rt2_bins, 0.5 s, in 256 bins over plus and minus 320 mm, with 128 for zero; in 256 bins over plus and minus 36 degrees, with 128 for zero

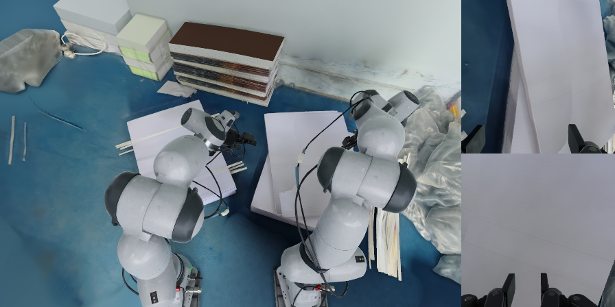R 499 -501 197, -2 29 -96, 29 -91 -28, 31. L 497 -55 222, 7 -67 -74, -16 -74 65, 87. Camera -86 21 1237, 47 0 -88, -1 -100 -1

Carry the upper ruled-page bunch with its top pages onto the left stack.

0 132 109 116 130 133 103 188 134 109 115 122 143 135 80
